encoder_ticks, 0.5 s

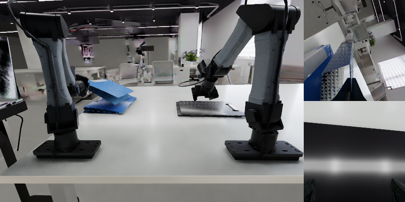R joints 15 95 45 2 12 8, 403 -238 65, 69 -3 -73, 1 -100 6, 83. L joints 23 94 21 69 22 -67, 390 409 164, 100 2 -5, 6 -37 93, 2. Camera -408 8 307, 95 5 -30, 4 -100 -3
2222,3131,2564,2070,2188,2143,83,2309,3114,2289,2835,2295,1281,2

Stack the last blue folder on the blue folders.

2370,3211,2581,2175,2364,2183,84,2303,3145,2255,2848,2243,1238,0
